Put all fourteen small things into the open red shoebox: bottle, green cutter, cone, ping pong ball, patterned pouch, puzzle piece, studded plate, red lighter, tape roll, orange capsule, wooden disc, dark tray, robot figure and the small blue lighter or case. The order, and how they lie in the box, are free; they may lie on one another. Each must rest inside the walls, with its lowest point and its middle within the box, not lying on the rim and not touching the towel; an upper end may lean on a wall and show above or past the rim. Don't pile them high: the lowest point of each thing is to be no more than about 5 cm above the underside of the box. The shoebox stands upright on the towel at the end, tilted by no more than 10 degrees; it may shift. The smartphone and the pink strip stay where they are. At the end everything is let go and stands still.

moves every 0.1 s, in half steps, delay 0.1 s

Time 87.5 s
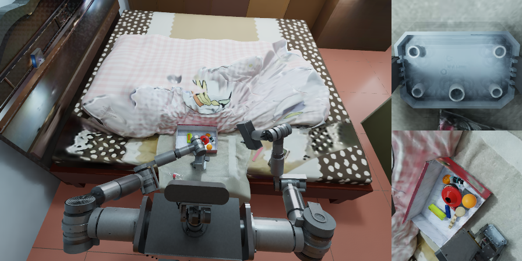C556 R570751416476582553546557432080e616756345 L521816398517598499490500400066e441748358

L498450501500500500493e504496501
L485428523503500497490
L465416548506500495490
L449420564508500494504
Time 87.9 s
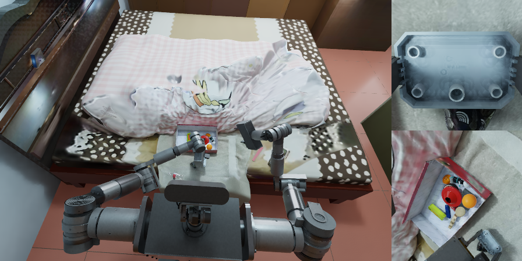C556 R570751416476582553546557432080e616756345 L519805400518598499490501401066e439747359

L441428572510500495500
L436434574509500497490
L436436574507498496490
L439440571507498496504e445456538
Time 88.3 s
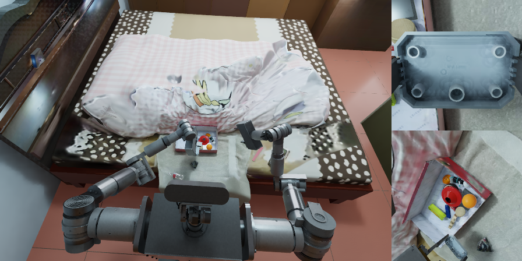C556 R570751416476582553546557432080e616756345 L508791414522597505490507401066e430741366

L442444566507500496500e445456536
L462466543506500500490
L487488515
L499500502500500500504
